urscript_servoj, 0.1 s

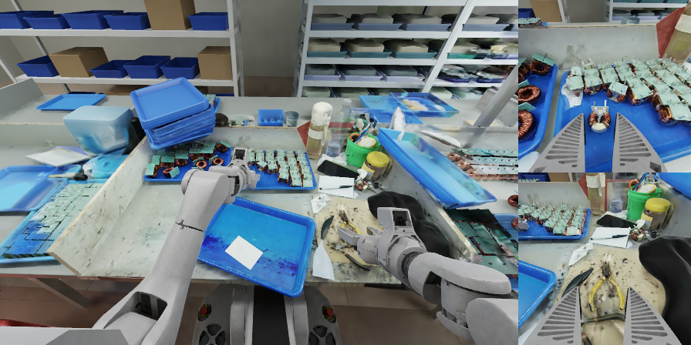R joints -112 -1 6 -160 5 -70 2, 244 -250 49, 74 1 -67, 0 -100 -1, 78. L joints 64 0 15 -110 -10 63 11, 509 70 28, 77 -15 -62, -18 -98 0, 53. Base. Camera -109 27 580, 75 1 -66, 1 -100 0
servoj([-1.9628, -0.0236, 0.1134, -2.7983, 0.0858, -1.2215, 0.0433]) # right
rq_move(90) # right
servoj([1.1159, -0.0037, 0.2698, -1.9143, -0.1667, 1.1025, 0.1995]) # left
rq_move(143) # left
set_base([0.000, 0.000, 0.0000])

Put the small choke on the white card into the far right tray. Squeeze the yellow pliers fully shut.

servoj([-1.9623, -0.0230, 0.1118, -2.7984, 0.0846, -1.2216, 0.0423]) # right
rq_move(87) # right
rq_move(140) # left
set_base([0.000, 0.000, -0.0006])
